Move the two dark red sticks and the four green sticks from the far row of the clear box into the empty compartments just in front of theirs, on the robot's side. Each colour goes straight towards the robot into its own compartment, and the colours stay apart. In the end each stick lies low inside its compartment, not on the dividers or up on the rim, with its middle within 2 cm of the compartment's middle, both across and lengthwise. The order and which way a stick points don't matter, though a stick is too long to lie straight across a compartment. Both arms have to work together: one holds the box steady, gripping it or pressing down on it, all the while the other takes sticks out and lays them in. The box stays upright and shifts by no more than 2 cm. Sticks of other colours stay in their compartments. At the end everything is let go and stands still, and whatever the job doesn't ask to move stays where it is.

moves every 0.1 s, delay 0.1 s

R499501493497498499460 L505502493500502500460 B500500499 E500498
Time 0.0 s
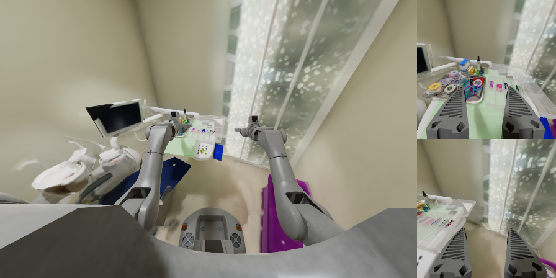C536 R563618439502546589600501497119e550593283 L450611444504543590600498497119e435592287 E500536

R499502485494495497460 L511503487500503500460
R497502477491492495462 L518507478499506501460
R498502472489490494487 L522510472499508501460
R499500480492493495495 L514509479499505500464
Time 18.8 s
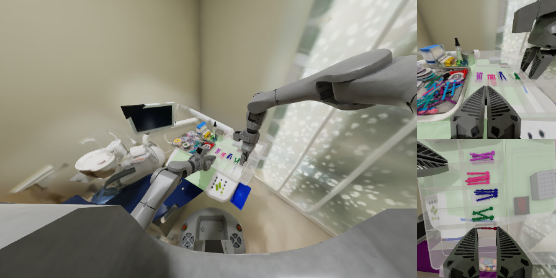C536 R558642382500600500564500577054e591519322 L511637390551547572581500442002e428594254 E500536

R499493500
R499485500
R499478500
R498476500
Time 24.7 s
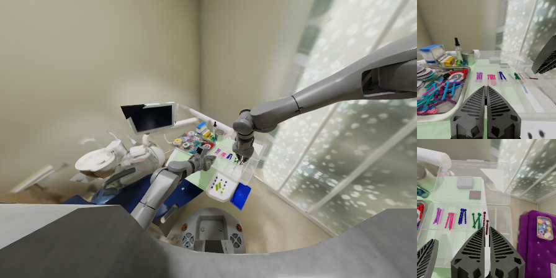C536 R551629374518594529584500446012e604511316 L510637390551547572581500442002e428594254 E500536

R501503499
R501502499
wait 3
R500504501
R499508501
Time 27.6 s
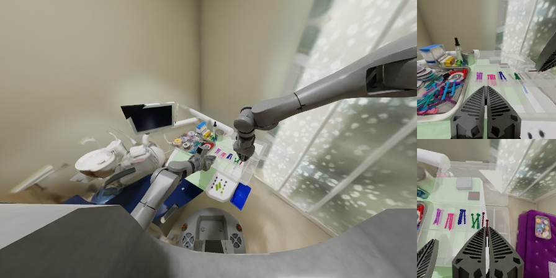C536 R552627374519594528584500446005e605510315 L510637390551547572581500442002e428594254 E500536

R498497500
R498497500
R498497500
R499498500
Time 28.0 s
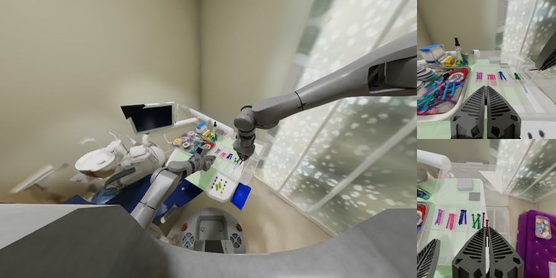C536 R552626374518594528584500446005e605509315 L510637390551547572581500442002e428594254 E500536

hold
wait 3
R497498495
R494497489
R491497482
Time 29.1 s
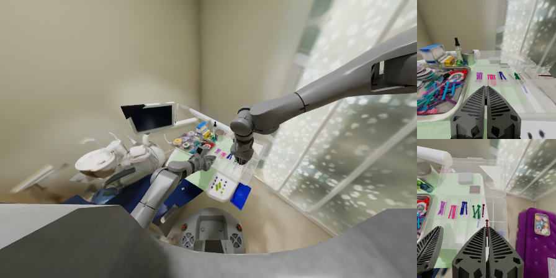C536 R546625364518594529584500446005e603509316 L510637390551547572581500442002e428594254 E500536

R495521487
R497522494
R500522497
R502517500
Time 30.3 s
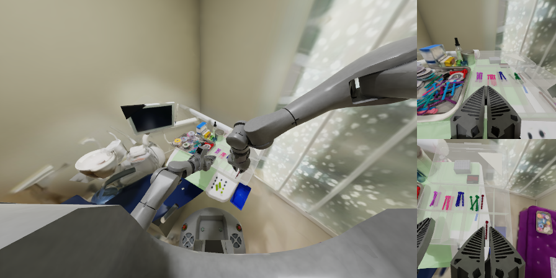C536 R544635360518594529584500446013e600515318 L510637390551547572581500442002e428594254 E500536

hold
hold
R501496500
R501492501
R500484502
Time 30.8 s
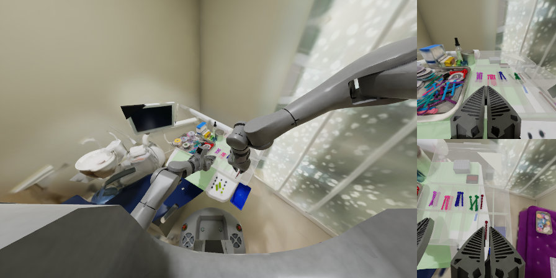C536 R545635360519594529584500446013e600514318 L510637390551547572581500442002e428594254 E500536

R499478503
R498483502
R498492501
R498497499
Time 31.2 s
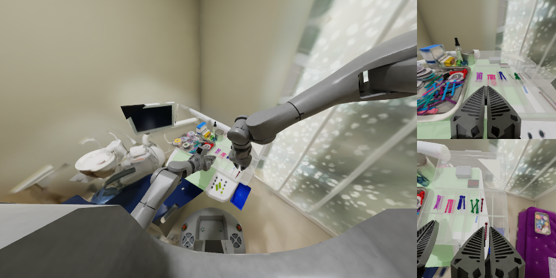C536 R545630361519594529584500446013e601511317 L510637390551547572581500442002e428594254 E500536

R498497499
R497497499
R497498499
R498499500
R499499500
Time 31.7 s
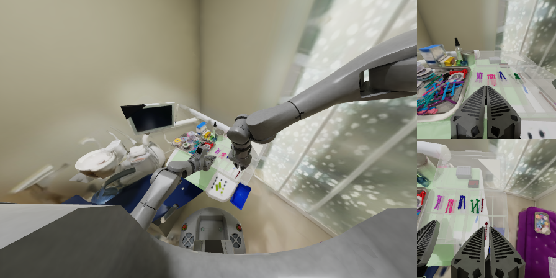C536 R545629360519594529584500446013e601511317 L510637390551547572581500442002e428594254 E500536

hold
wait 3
R500495499
R500490500
R501493503499496500540
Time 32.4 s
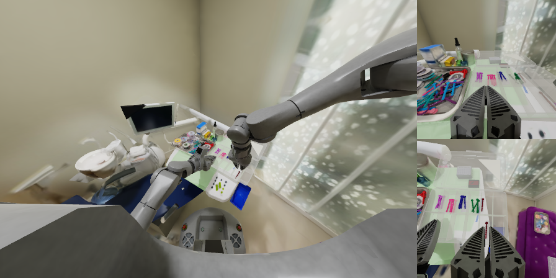C536 R544628360519594529584500446013e601510317 L510637390551547572581500442002e428594254 E500536

R502497505498492500540
R506501509497487499530
R507501513497483499512
R507500514496482499505
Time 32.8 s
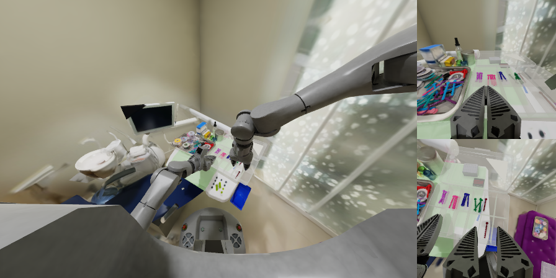C536 R545627361515595527591497459058e604507315 L510637390551547572581500442002e428594254 E500536

R508500514496482499500
R508501514496482499500
R509501512496482499500
R509501512496482499500e498488499
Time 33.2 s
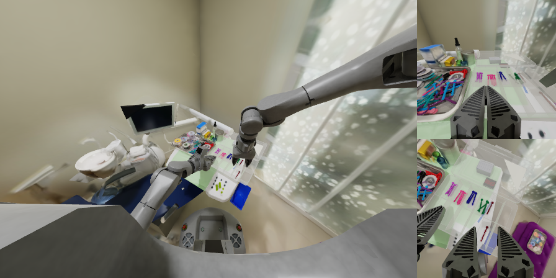C536 R546627366509597524599495485061e606504313 L511637390551547572581500442002e428594254 E500536

R509502512496482499500e494488502
R508500514496481498500
R509501512496482498500
R510502511496482498500
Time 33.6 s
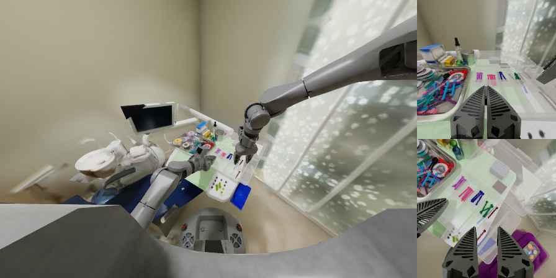C536 R549628370504598519599494512061e605500313 L511637390551547572581500442002e428594254 E500536

R510503510495482498500
R509504509495482498500
R507504509495481498500
R507505508495482498500
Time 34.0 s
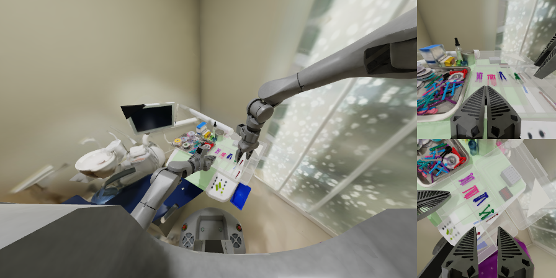C536 R551628375501599514592494538061e601501316 L511637390551547572581500442002e428594254 E500536

R508505507495482498500e489515509
R507505507494482499500e489516508
R509508504494483499500
R508507505494482498500
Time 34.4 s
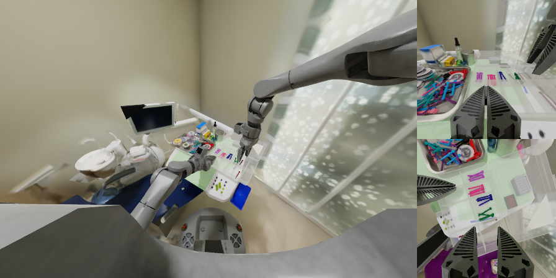C536 R554628379499600508578496562061e596505319 L511637390551547572581500442002e428594254 E500536

R506505507495482498500
R503504504497490499500
R504505503497493499500
R506505505497490499500
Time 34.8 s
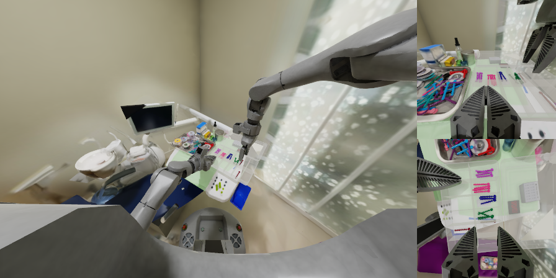C536 R555629381500600502564499577061e591506322 L511637390551547572581500442002e428594254 E500536

R504507504499493499500
R502509501
R504510499
R503510499
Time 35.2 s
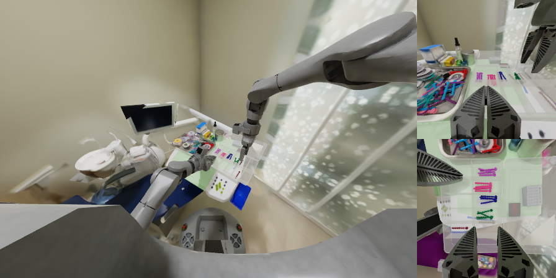C536 R555630383500600500558500581061e589507323 L511637390551547572581500442002e428594254 E500536

R503509499
R504507500
R504505500
R503504500
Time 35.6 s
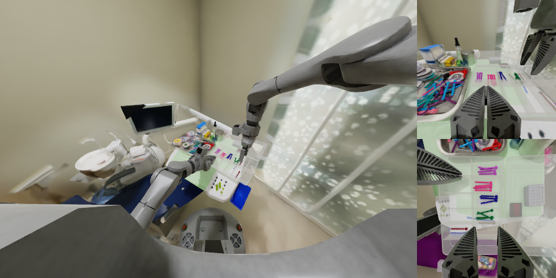C536 R555632383500600501558500581061e589508323 L511637390551547572581500442002e428594254 E500536

R504503499
R504503499
R503503499
R502502499
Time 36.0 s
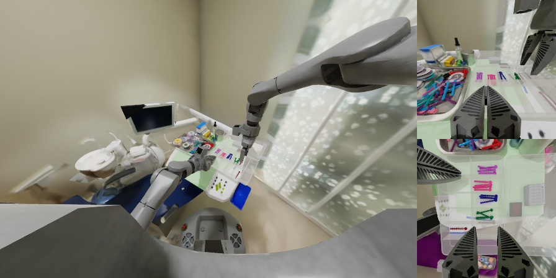C536 R556632383500600500558499581061e589508323 L511637390551547572581500442002e428594254 E500536

hold
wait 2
R500508500
R500515500
R500519501
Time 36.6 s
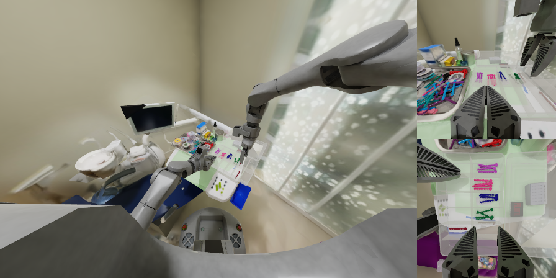C536 R556634382500600500558500581061e589509323 L511637390551547572581500442002e428594254 E500536

R499520501
R499515501
R500510501
R500506501
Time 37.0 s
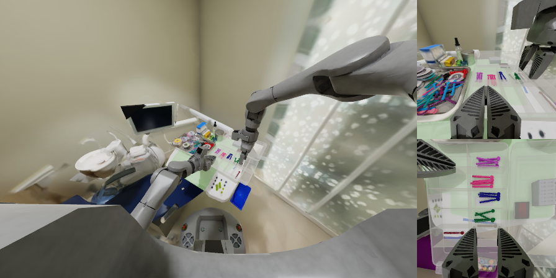C536 R556641382500600500558500581061e588514324 L511637390551547572581500442002e428594254 E500536

R500504501
R500502501
R500502501
hold
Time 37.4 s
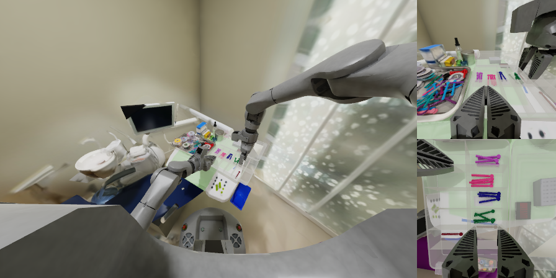C536 R556642382501600500558500581061e588515324 L511637390551547572581500442002e428594254 E500536

R500500501
R500500501500500500495
R500500501500500500495
R500500501500500500492
R501500502500500500492
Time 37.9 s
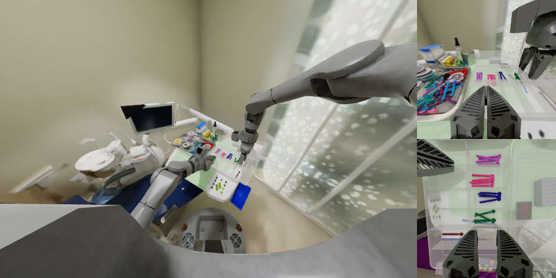C536 R556642382500600500558500581055e588515324 L511637390551547572581500442002e428594254 E500536

R501500501500500500492
R501500501500500500495
R500500501500500500495
R501497501500500500506
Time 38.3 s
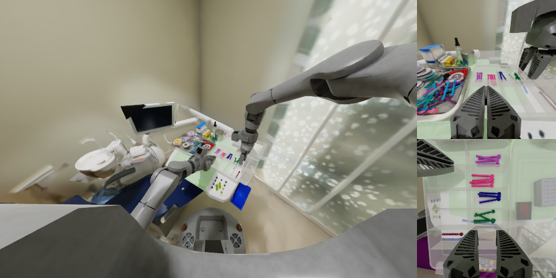C536 R556642382500600500558500581054e588515324 L511637390551547572581500442002e428594254 E500536

R501493500
R501485500
R501478500
R501476500
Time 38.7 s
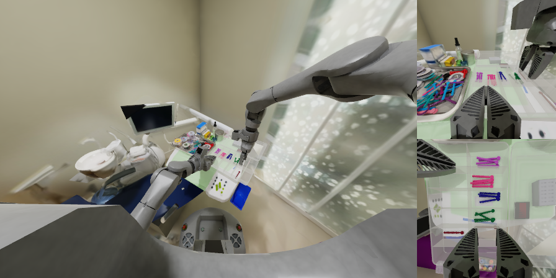C536 R556640382500600500558500581054e588513323 L511637390551547572581500442002e428594254 E500536

R500477500
R499485500e504496498
R499493500e503501499
R499499498
